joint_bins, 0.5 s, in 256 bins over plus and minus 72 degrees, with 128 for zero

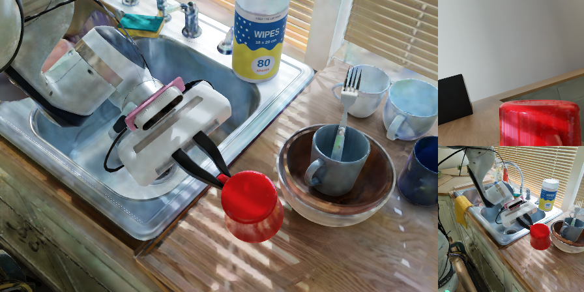R joints 18 16 1 -131 -62 74 -146, 406 -120 298, -20 -98 -5, -95 21 -25, 12. Camera 62 -380 900, 51 39 -77, 61 -79 0

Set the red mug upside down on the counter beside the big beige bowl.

126 141 128 132 129 133 127 0
